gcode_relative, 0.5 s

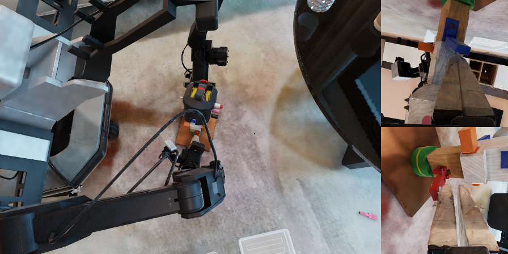R 314 -44 109, 11 87 -48, 37 42 83, 4. L 328 79 132, -2 -83 -56, 98 9 -18, 3. Camera 298 -308 987, 0 33 -94, 100 0 0

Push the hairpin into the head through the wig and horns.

T1 G91 G1 X0.0 Y0.0 Z0.0 A0.0 B0.0 C0.0 S2.7
T2 G91 G1 X2.5 Y5.7 Z-23.2 A-0.1 B-0.1 C0.0 S1.7
